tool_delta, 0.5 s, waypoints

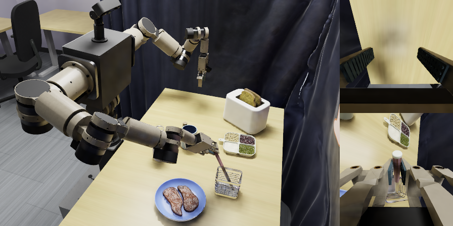R 192 799 874, 58 70 43, 80 -58 -13, 12. L 192 793 1475, -1 100 -3, -32 -3 -95, 76. Camera 968, 0 56 83, 100 0 0

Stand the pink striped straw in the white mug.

R520510481500500500493
